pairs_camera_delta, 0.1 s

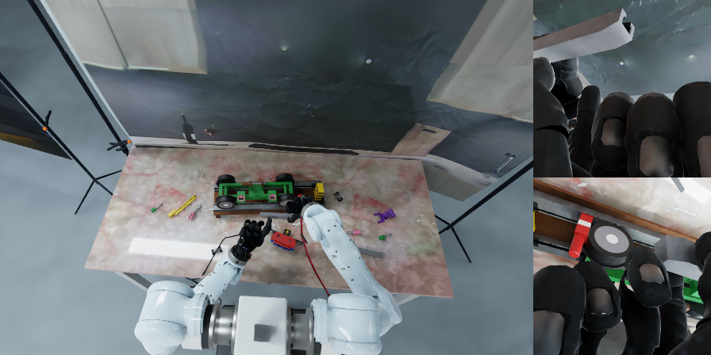R 84 153 1140, -48 58 65, -10 70 -70, 13, tips -23 -130 201, -1 -152 184, -7 -127 125, 12 -123 117, 18 -112 91. L 9 172 1117, 78 -43 45, -2 -73 -68, 31, tips -11 126 211, 7 155 200, 4 121 123, 13 120 110, 29 119 94. Camera 1274, 0 -54 -84

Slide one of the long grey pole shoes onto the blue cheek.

R: position x=+0 y=+0 z=+0 rotation rx=+0.1 ry=+0.0 rz=+0.0 grip=-13 thumb thumb_x=+0 thumb_y=+0 thumb_z=+0 | L: position x=-5 y=+3 z=-3 rotation rx=+0.0 ry=+0.1 rz=+0.1 grip=+2 thumb thumb_x=+1 thumb_y=+0 thumb_z=+0 index index_x=+0 index_y=-1 index_z=-1 little little_x=+0 little_y=+0 little_z=+0
